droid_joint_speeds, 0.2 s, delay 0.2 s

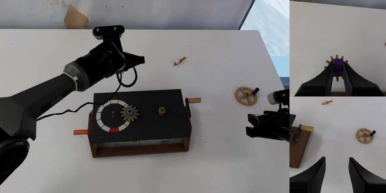R joints -25 52 -35 35 50 -56, 237 -313 197, 65 14 -75, 20 -98 0, 39. L joints -36 108 -88 31 45 -58, 442 71 174, 63 1 -78, 6 -100 4, 16. Camera 2 4 683, 52 -3 -85, -2 -100 2

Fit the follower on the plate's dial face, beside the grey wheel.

[0.00, 0.00, 0.00, 0.00, 0.00, 0.00, 0.60, -0.44, -0.65, 0.68, 0.19, 0.10, -0.38, 0.98]
